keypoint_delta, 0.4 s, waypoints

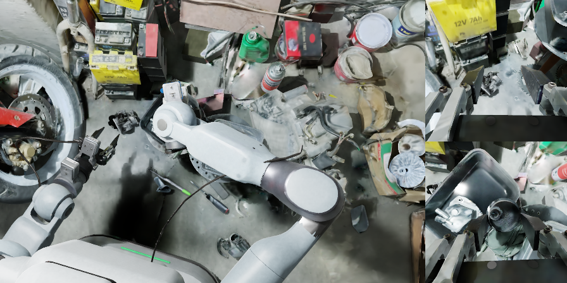R -71 1268 249, 4 97 24, 99 -8 15, 48. L -310 1346 208, 34 61 72, 91 -2 -42, 51. Camera 1624, 0 99 13, 100 0 0

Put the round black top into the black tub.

R460549551535495509446502503 L500500500496500502504500498
